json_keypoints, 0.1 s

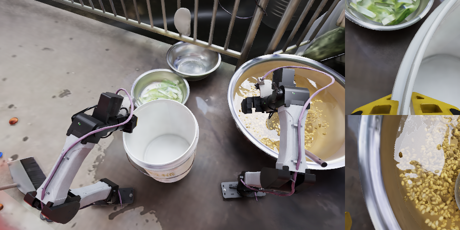R 276 -354 229, 45 0 -89, 2 -100 1, 94. L 239 169 241, 52 -32 -79, -36 -92 14, 7. Camera -146 8 896, 52 0 -85, -5 -100 -3
{"right": {"points": [222.2, -353.9, 336.6, 275.2, -296.7, 228.9, 277.2, -411.1, 230.0]}, "left": {"points": [175.9, 207.0, 335.7, 234.0, 156.1, 242.9, 243.7, 181.3, 239.2]}}

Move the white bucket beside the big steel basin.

{"left": {"points": [197.7, 176.8, 331.1, 260.4, 133.5, 237.9, 266.8, 152.4, 235.6]}}
